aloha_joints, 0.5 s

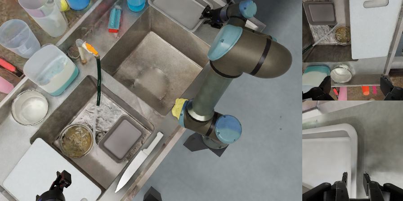R joints 15 -68 120 -152 -59 -162, 405 -693 320, 53 1 -84, -84 -1 -53, 31. L joints 71 -128 113 -105 -81 -14, 374 310 701, 50 0 -87, 2 100 1, 88. Camera 171 46 1575, 14 -17 -98, -78 -63 0
[1.248, -2.229, 1.969, -1.827, -1.420, -0.240, 1.00, 0.264, -1.179, 2.093, -2.649, -1.022, -2.829, 0.35]

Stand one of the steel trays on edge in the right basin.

[1.248, -2.229, 1.969, -1.827, -1.420, -0.240, 1.00, 0.265, -1.174, 2.093, -2.657, -1.018, -2.827, 0.00]
